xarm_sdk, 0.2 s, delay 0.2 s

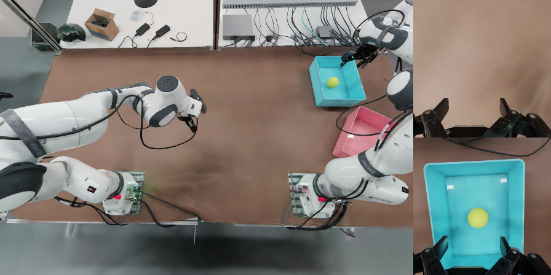R 659 -763 187, 0 0 -100, -7 -100 0, 85. L 296 136 212, 7 -11 -99, -86 -51 0, 84. Camera -70 29 1035, 33 2 -94, 1 -100 -2
right.set_servo_cartesian([659.2, -763.2, 187.4, 179.8, 0.0, -4.3])
right.set_gripper_position(849)
left.set_servo_cartesian([296.3, 135.9, 211.7, -179.9, -7.1, -59.1])
left.set_gripper_position(844)

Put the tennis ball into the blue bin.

right.set_servo_cartesian([660.3, -762.4, 188.4, 180.2, -0.1, -4.4])
left.set_servo_cartesian([296.4, 135.6, 211.7, -180.0, -7.1, -59.2])
left.set_gripper_position(850)
